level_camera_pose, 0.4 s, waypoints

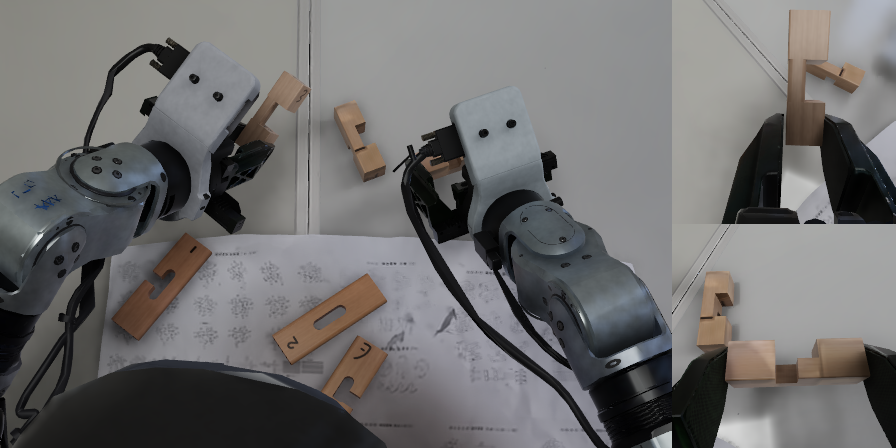R 94 686 312, -29 60 75, 94 3 34, 65. L -63 650 307, 50 67 56, 76 -2 -65, 19. Camera 737, 0 94 35, 100 0 0
R524672328471560575594503534065 L484663327550567556576498435019

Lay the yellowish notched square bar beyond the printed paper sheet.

R526680329475559577595500531024 L477672331525593528575499434000
